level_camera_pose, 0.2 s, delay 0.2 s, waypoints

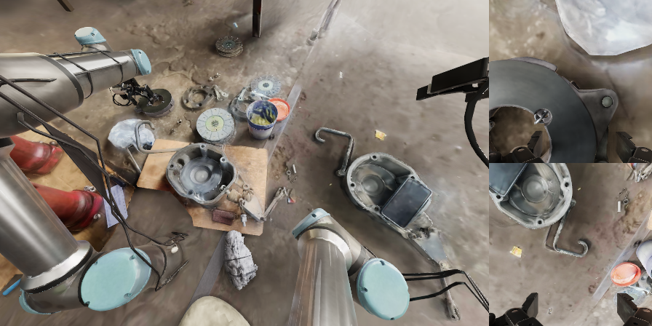R 384 238 239, 2 89 46, -100 -1 6, 88. L -535 625 601, 0 100 0, -100 0 -7, 82. Camera 647, -2 92 38, 100 2 0
R596559310502589546400499506088 L366656400500600500400500493082

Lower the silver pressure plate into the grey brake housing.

L366658400500600500400500492081
